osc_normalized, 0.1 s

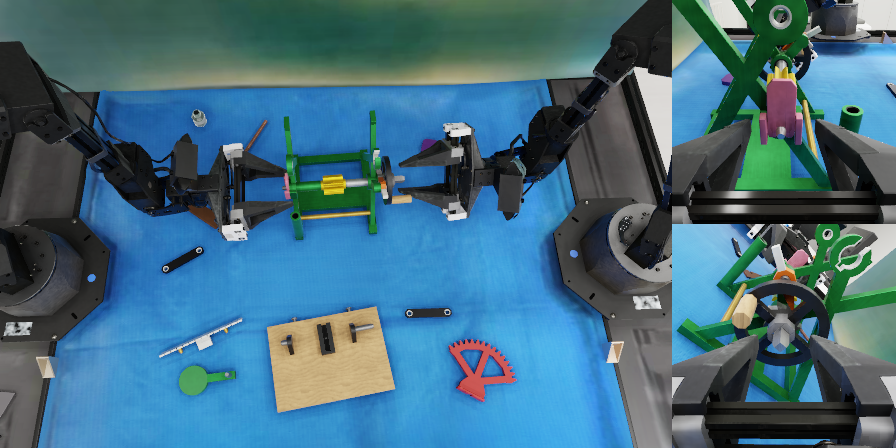R 130 -128 89, -7 100 0, 69 5 72, 38. L 120 77 88, 4 -100 0, -100 -4 0, 48. Camera -207 3 771, 36 -1 -93, -3 -100 0

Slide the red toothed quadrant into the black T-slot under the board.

[0.002, -0.036, 0.050, 0.010, -0.029, 0.007, -0.04, -0.009, 0.034, 0.005, 0.003, -0.001, -0.007, -0.40]
